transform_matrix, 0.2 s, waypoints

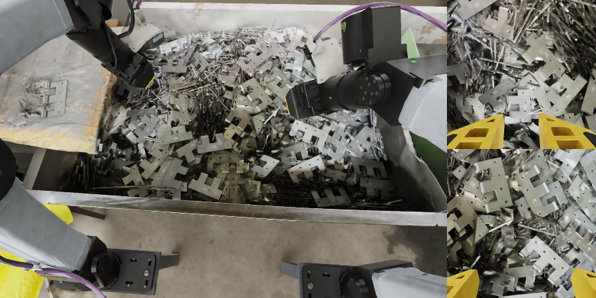R 363 -155 229, 51 19 -84, 38 -92 2, 67. L 410 221 216, 26 -15 -95, -56 -83 -2, 23. Camera 53 -3 661, 38 5 -92, 7 -100 -3
right matrix: 0.773 0.380 0.508 0.363 0.327 -0.925 0.193 -0.155 0.543 0.017 -0.840 0.229; gripper: 0.067
left matrix: 0.785 -0.564 0.258 0.410 -0.543 -0.826 -0.153 0.221 0.299 -0.020 -0.954 0.216; gripper: 0.023

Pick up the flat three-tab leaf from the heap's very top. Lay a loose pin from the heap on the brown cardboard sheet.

right matrix: 0.631 0.490 0.602 0.415 0.419 -0.868 0.267 -0.108 0.653 0.084 -0.753 0.189
left matrix: 0.558 -0.789 0.258 0.472 -0.761 -0.611 -0.221 0.184 0.332 -0.073 -0.941 0.173; gripper: 0.022
